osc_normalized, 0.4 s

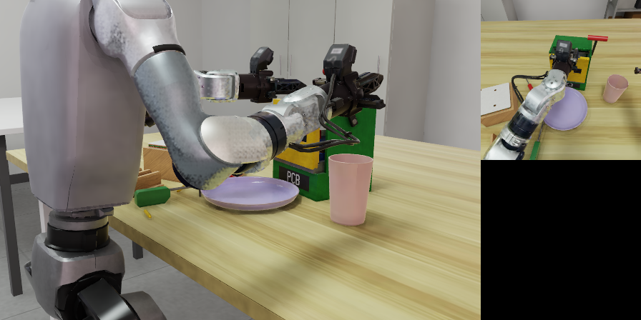R 371 -224 249, 97 -3 25, 4 100 -1, 0. L 423 5 224, 97 -25 -2, 25 97 0, 41. Camera -265 -676 291, 61 76 -22, 78 -62 0

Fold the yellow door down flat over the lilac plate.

[0.000, 0.000, 0.000, 0.000, 0.000, 0.000, 1.00, -0.323, 0.058, -0.080, 0.016, 0.046, 0.010, 1.00]
